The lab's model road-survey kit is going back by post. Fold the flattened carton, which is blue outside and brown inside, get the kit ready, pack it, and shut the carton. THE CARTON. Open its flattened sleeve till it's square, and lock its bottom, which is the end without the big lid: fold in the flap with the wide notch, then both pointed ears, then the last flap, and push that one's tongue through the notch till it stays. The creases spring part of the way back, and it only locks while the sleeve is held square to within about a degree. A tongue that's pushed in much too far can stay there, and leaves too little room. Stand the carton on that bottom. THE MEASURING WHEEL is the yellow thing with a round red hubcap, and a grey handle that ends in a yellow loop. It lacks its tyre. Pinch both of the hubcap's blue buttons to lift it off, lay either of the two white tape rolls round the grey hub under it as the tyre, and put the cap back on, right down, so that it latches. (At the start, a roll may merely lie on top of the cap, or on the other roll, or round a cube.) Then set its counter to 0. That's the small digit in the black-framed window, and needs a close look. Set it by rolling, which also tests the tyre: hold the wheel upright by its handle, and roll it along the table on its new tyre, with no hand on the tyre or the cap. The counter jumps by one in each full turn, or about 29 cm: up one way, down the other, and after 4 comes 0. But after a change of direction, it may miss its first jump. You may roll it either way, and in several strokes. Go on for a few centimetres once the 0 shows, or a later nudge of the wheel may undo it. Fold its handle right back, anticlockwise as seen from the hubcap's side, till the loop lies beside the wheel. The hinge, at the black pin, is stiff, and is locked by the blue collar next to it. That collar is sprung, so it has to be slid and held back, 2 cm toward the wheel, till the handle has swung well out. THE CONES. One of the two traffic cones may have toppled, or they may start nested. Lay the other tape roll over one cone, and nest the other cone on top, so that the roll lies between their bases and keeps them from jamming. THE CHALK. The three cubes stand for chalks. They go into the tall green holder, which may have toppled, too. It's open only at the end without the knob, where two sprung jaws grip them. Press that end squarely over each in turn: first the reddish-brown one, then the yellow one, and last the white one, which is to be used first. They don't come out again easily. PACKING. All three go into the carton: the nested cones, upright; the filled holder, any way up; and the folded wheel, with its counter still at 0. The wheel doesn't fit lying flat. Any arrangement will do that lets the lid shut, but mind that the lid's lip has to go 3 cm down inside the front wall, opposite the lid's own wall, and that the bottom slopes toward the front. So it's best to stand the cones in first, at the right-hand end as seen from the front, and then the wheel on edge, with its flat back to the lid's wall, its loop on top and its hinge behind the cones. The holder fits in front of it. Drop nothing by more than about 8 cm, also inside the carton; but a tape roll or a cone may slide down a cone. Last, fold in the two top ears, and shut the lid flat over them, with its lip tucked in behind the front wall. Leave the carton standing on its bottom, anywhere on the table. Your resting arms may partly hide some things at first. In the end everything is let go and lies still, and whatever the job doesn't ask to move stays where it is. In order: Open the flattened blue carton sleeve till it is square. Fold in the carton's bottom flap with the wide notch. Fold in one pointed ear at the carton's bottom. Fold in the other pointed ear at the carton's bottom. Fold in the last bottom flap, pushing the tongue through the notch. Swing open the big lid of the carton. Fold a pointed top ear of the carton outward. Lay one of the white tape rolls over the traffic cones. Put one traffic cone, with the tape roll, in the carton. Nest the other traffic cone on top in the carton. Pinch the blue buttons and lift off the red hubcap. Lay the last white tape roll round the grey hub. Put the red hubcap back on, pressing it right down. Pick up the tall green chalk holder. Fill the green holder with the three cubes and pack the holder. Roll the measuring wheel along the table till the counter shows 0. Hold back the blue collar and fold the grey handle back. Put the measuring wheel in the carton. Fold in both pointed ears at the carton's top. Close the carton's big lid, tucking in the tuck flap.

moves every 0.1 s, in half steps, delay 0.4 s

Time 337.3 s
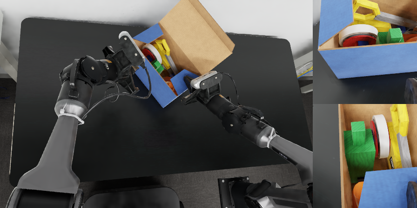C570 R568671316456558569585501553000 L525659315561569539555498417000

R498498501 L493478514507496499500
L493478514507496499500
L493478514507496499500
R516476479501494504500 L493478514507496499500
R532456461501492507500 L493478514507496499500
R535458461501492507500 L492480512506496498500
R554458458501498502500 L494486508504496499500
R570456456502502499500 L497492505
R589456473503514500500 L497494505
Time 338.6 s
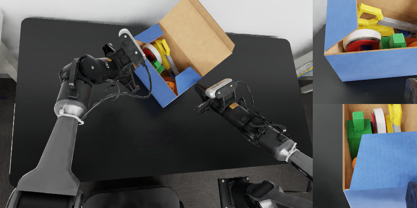C570 R577665308454559567583502556000 L525657316561568541556500417000

R591470570489564527500 L497496503
R572480563484562537500 L497496503
R557486554480558539500 L497496503
R544486557473546540500 L497496503
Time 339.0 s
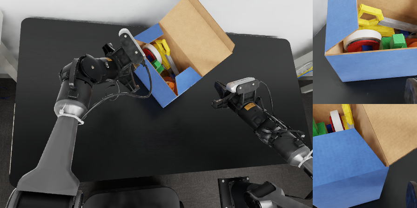C570 R594661313469559574593505535000 L525657317561567542556500417000

R538486565468536537500 L497498503
R534478567474508532500
R523472553488492523500
R525458562498472523500
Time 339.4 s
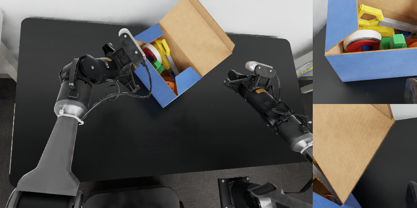C570 R606660323485564576597523500000 L525657317561567542556500417000

R499460562502484537500
R478464562499498552500
R456478547494516562500
R446486539488522564500
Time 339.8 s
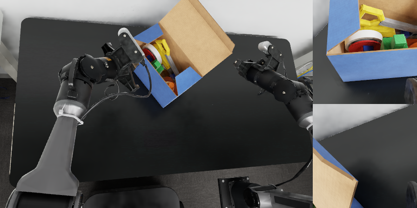C570 R612659334477572565592539489000 L524657317561567542557500418000

R445488534484528562500
R441490533478530562500
R438490528475532561500
R437492524473530561500
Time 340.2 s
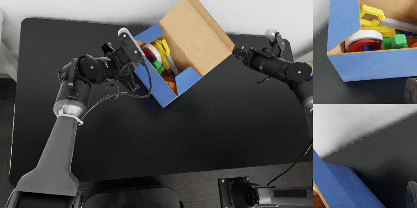C570 R608658341460567563578560486000 L524657317561567542557500418000

R456488515483520542500
R476484509493510524500
R491480505502504509500
R497476505504502505500
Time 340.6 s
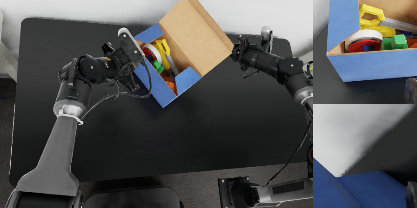C570 R600660346451561562551578464000 L524657317561567542557500418000

R499478506
R499478506
R498480504
R498480504
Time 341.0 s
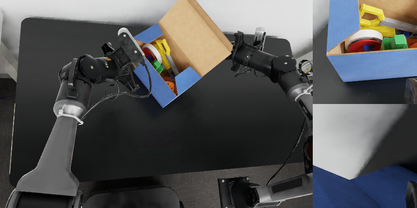C570 R595662347447559561538581455000 L524657317561567542557500418000

R498480504
R498480504
R498480504
R499480506
R500482503
R500484503
R500488500
R500488500
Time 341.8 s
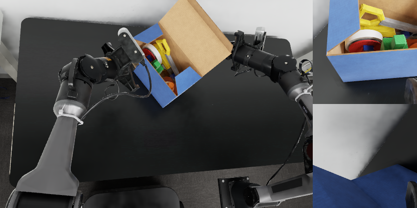C570 R595661348447558562537581455000 L524657317561567542557500418000

R500488500
R500488500
R500488500
R500488500
R500488500
R500488500
R500490500
R500490500
R500492500
R500492500
R500492500
R500492500
R500492500
R500492500
R500492500
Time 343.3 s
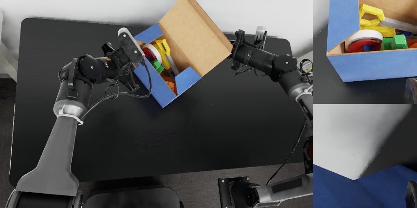C570 R595660348447558562537582456000 L524657317561567542557500418000

R500496500
hold
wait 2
R486476489497500497500
R468452477496500495500
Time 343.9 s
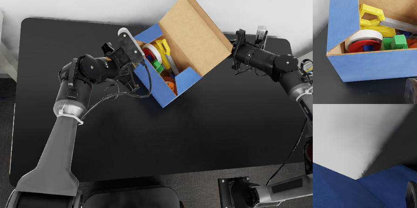C570 R595659348447557563537582456000 L524657317561567542557500418000

R452440467491500492500
R440444458488500489500
R435462455486500486500
R431474453483502486500
R429490455483502486500
R428500453483502486500
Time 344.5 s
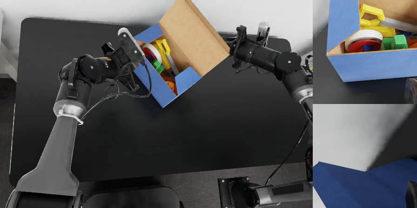C570 R590651345448559561537581454000 L524657317561567542557500418000

R428518453483502486500
R429530455483502486500
R434548461483502483500
R437564467483502483500
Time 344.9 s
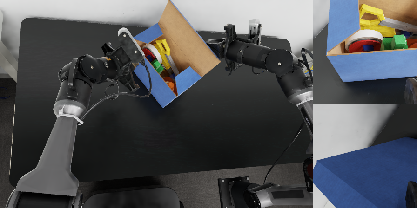C570 R577646337452568555543574448000 L524657317561567542557500418000

R447578473485502484500
R457584479486502486500
R470586486490502490500
R477588488492500494500
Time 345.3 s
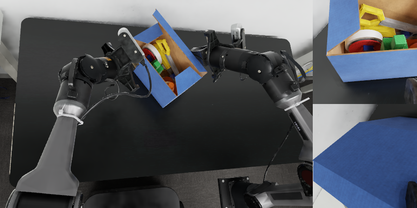C570 R565648329456575550548566442000 L524657317561567542557500418000

R485574491495500494500
R492562491494498492500
R498550491494498492500
R501544494494498492500
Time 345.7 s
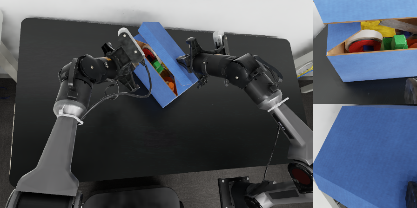C570 R558656326460579546550561439000 L524657317561567542557500418000

R530520489496498495500
R559496480497498497500
R582474474500498497500
R592452476503500500500
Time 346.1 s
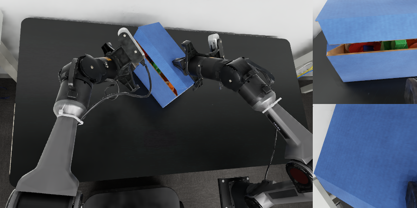C570 R556659326460579547550561439000 L524657317561567542557500418000

R586454497511512507514
R581470517517522512506
R573490541528536518505
R566498562539544525500
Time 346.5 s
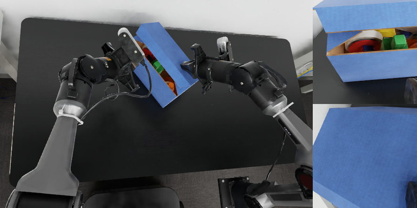C570 R564656323460579546551561439000 L524657317561567542557500418000

R549486569551542531507
R536470566559536532505
R527452545563524536508
R522440526564516541506
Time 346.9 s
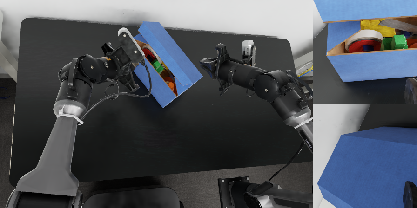C570 R577651324461571558538570440006 L524657317561567542557500418000

R539442491558512548509
R559448465555512551506
R564472432547504542505
R552492409544496529500
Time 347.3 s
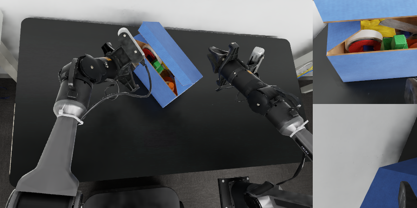C570 R583647333465539585509592462017 L524657317561567542557500418000

R493514403535474505500
R438526406530456489500
R401532413523444478500
R383540414520440474500
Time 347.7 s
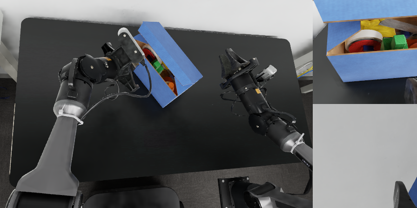C570 R593643325464507593485598487024 L524657317561567542557500418000

R381550411517438473500
R383552407514436473500
R421538432509454482500
R457524460505474491500
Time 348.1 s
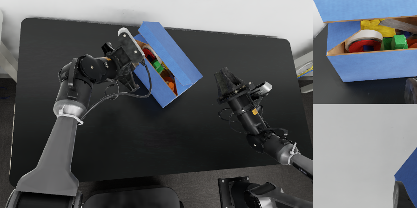C570 R582646312443499582494600498024 L524657317561567542557500418000

R485512481503488497500
R494508489
R495508491
R496510493
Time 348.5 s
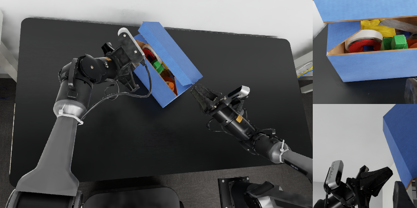C570 R569651302424502565505600503024 L524657317561567542557500418000

R496510493
R496510493
R496510493
R496510493
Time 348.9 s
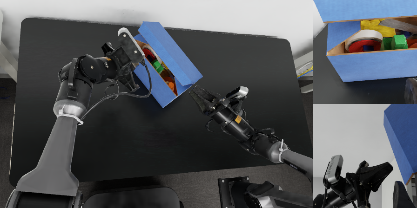C570 R568651301423502564505600504024 L524657317561567542557500418000

R496510493
R498508494
R499506496
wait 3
R492502506
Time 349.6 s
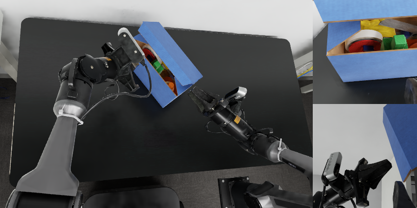C570 R567652301422501563505600504024 L524657317561567542557500418000

R485502513500500497500
R480498516503500497500
R481496518
R487496519
R488498520
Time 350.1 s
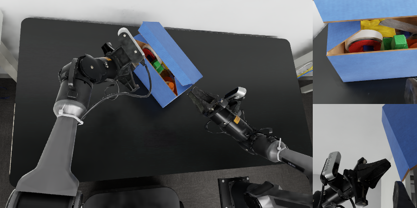C570 R567653301422502562505600504024 L524657317561567542557500418000

R486498521
R486498521
R488498520
R493496516
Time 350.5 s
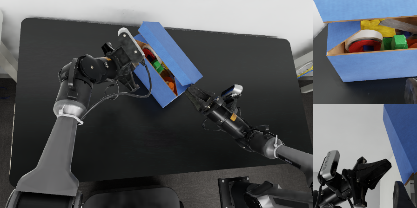C570 R564653302421502561506600505024 L524657317561567542557500418000

R496498511
R499498508
R499498508
R498498507
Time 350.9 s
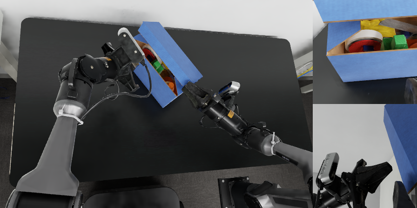C570 R562653304421502561506600506024 L524657317561567542557500418000

R498498507
R498498507
R499498508
R499498508
R499498508
R498498507
R498498507
R499498506
R499498506
R499498506
R499498506
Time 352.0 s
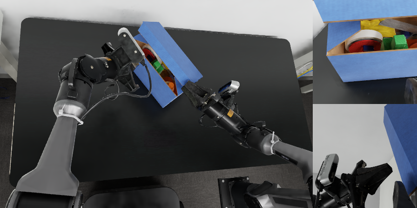C570 R562653305421502562506600505024 L524657317561567542557500418000

R498498504
R498498504
R498498504
R500498503
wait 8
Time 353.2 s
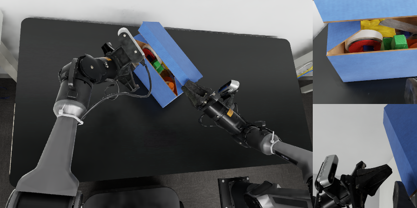C570 R562653305422502562507600505024 L524657317561567542557500418000

R500498500500500500476
R500498500500500500476
R500498500500500500489
hold
hold
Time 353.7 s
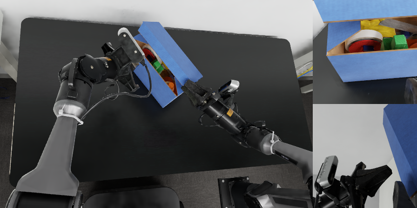C570 R562653305422502562507600505018 L524657317561567542557500418000

hold
R497514497516500482498
R495526497531502465498
R493536495543502449498
R494542492548502442498
R494546492548502442498
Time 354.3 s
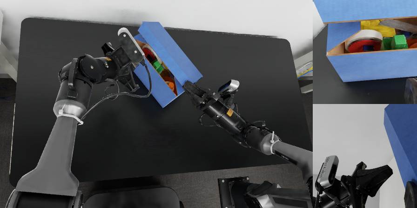C570 R562653305422502562507600506003 L524657317561567542557500418000

R495548494550502441498
R495546494550502441498 L526490523
R495546494550502441498 L551480543498500501500
R499536496540502451498 L571478558495500504500
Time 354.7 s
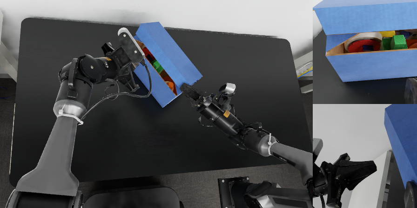C570 R560656305423508563531591526003 L524657317561567542557500418000

R502528499532500463498 L581486558492502506500
R503522497524500473498 L591512555491502508500
R503520497521500475498 L597530555489502506500
R503516497516500482498 L604544557489500506500
